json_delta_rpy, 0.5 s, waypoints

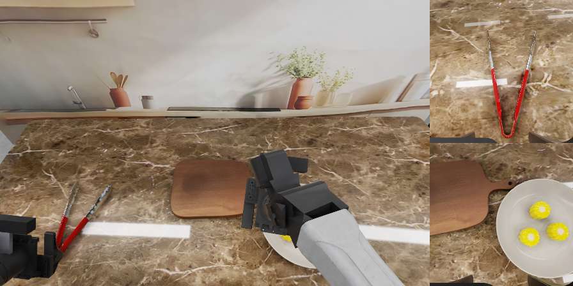R 347 -131 155, 51 -9 -86, -17 -99 1, 74. L 318 415 42, 75 -4 -66, -8 -100 -4, 73. Camera 91 -7 706, 68 0 -73, 1 -100 0

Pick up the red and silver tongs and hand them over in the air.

{"right": {"position": {"x": 0.6, "y": -0.1, "z": 0.1}, "rotation": {"roll": 0.1, "pitch": -0.2, "yaw": 0.1}}, "left": {"position": {"x": 34.0, "y": -5.8, "z": -24.0}, "rotation": {"roll": -2.7, "pitch": 2.8, "yaw": -4.8}}}
